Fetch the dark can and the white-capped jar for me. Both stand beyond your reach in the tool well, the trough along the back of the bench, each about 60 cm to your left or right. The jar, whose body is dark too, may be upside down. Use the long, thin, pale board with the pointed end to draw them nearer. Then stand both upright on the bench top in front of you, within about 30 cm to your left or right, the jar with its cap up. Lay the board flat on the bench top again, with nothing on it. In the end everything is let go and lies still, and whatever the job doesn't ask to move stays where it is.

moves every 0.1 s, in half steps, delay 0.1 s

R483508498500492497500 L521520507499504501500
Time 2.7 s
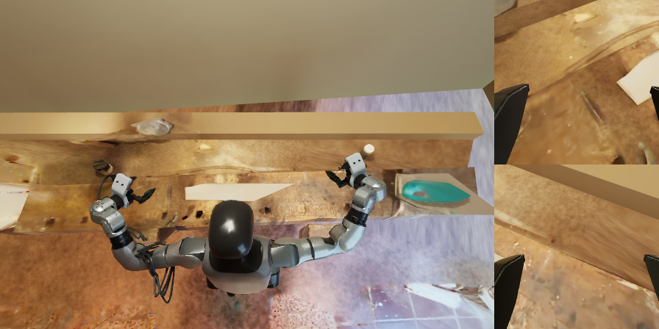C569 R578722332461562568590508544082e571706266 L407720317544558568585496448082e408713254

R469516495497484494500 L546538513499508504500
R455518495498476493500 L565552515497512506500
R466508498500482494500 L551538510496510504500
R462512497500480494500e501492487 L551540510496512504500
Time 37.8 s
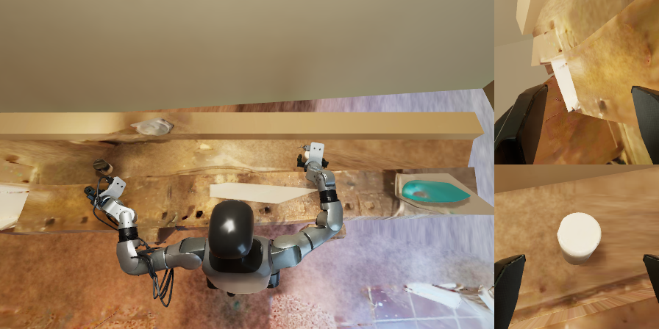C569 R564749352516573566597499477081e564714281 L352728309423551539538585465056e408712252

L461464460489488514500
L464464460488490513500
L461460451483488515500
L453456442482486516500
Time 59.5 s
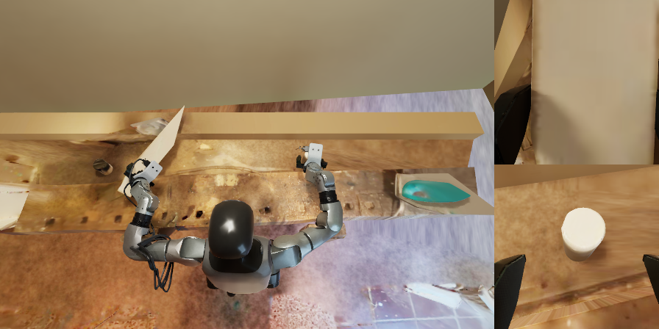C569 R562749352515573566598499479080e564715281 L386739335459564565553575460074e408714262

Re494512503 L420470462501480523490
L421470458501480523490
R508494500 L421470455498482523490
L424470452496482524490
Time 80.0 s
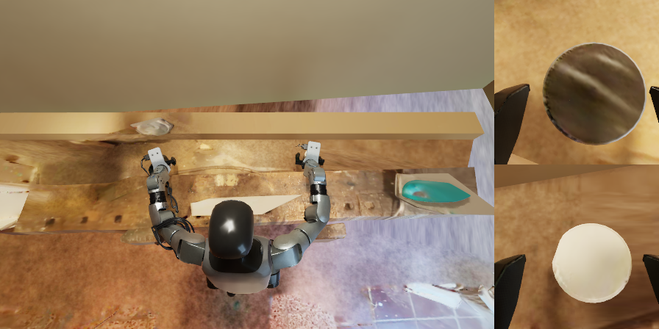C569 R564764361515574566597501478080e557720288 L403767357476573564594500534081e421730286

R500498503500498497460 L500498503501502499460
R499498501500498497460 L501498501500502500469
R500496503500500497476 L500498503500500500485
R501498501501500499485 L500498500500500500485
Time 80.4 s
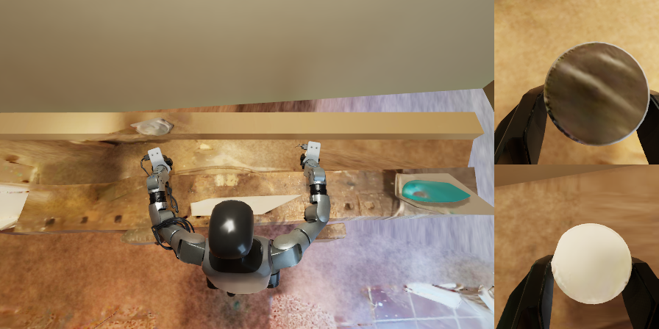C569 R564764361515573566598500478040e556720288 L403767358477573564594500534052e421729286

R500498500500500500485 L500498500500500500485
R500498503501500499485
R500458497 L503458497
R498416493 L503416494
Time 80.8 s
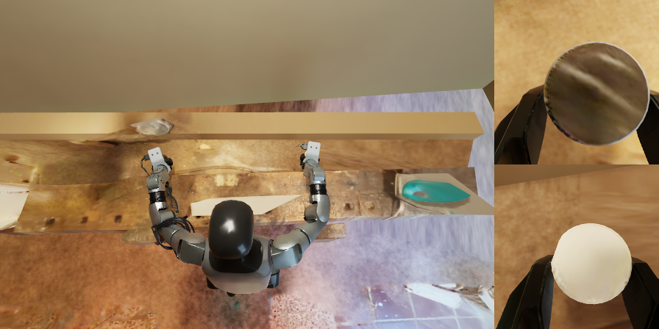C569 R565763361517573566598498478040e557719288 L403766357476573564594501534052e421728286

R493386490 L504384493
R487382490500498506490 L508378491
R490426490 L508426491
R493470493 L507470493
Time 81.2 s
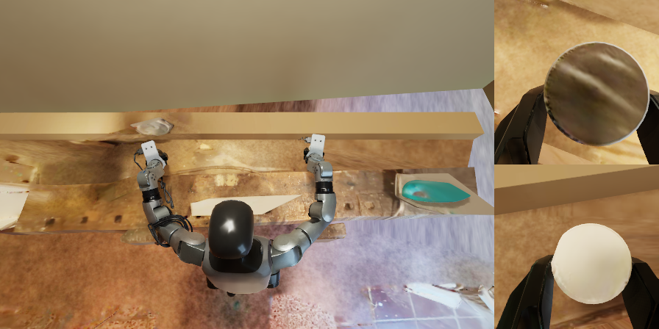C569 R565743360517572567598498478040e559713288 L403746357476572565594501534052e419723288

R494500494 L504498496
hold
R497498500
L501496501
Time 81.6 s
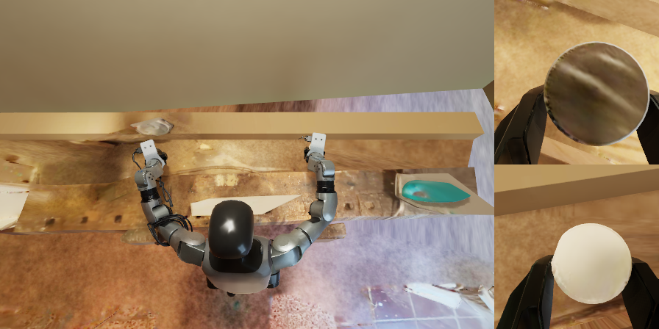C569 R564743359516573566598498478040e559711289 L404747356476573564594501534052e419722288

L501496501
hold
hold
hold
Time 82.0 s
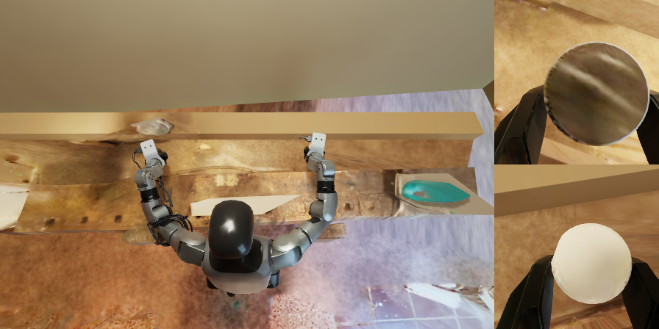C569 R564743359516573566598499478040e559712288 L404746356477573564594500534052e419722288

hold
R481500482500488500490 L527500487500514500490
R462500467500478500490 L553500473500526500490
R460496470503476500490 L555498475501528499490
R451490473504474501490 L562492476503530497490
R451490467503474500490 L569496469501534499490
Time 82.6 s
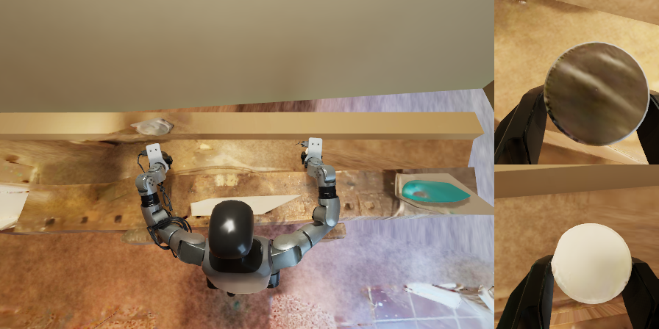C569 R559744354507574567599499490040e562714284 L412746352486573567598500520052e418724284

R458492471503478500490 L559498473500528500490e481496468
R454492470501476501490 L563498472501530499490e478490465
R453494466501472501490 L567498470501532499490
R461496468501476501490 L570502476500530494490
